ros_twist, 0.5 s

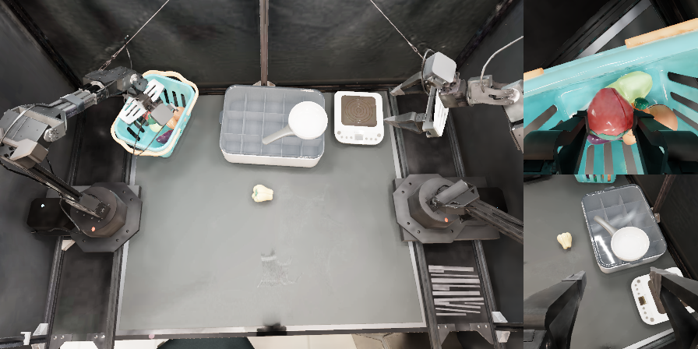R 138 -270 371, 27 74 -62, 95 -32 3, 71. L 296 348 73, 2 -1 -100, 78 -62 3, 47. Camera -271 22 1069, 35 -1 -94, -3 -100 0

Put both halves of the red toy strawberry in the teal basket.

right_twist: {linear: {x: 0.000, y: 0.000, z: 0.000}, angular: {x: 0.00, y: 0.00, z: 0.00}}
right_gripper: {position: 0.071}
left_twist: {linear: {x: 0.005, y: -0.005, z: 0.006}, angular: {x: 0.00, y: 0.00, z: 0.00}}
left_gripper: {position: 0.044}
